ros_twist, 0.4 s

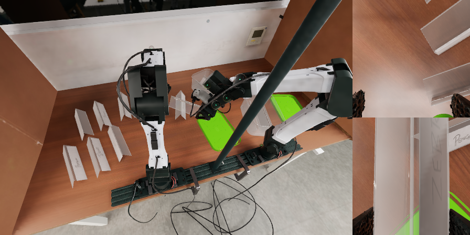R 234 3 132, 33 38 -86, 76 -65 1, 61. L 346 176 136, -1 0 -100, 75 -67 0, 76. Camera -168 234 667, 59 -16 -79, -26 -96 0

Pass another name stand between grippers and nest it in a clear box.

right_twist: {linear: {x: 0.054, y: -0.079, z: 0.001}, angular: {x: -0.01, y: 0.00, z: -0.21}}
right_gripper: {position: 0.057}
left_twist: {linear: {x: -0.017, y: 0.108, z: -0.025}, angular: {x: -0.03, y: 0.00, z: -0.24}}
left_gripper: {position: 0.076}
